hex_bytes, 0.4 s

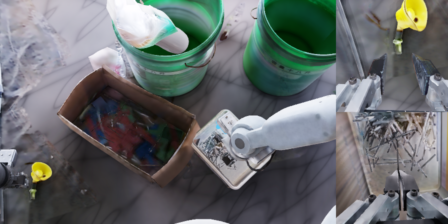R 195 1142 223, 0 100 0, 81 0 58, 3. L -421 1085 138, 0 100 0, 100 0 3, 33. Camera 1188, 0 95 32, 100 0 0

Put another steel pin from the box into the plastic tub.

9C26643C582487D759D5E800800800800800800B04
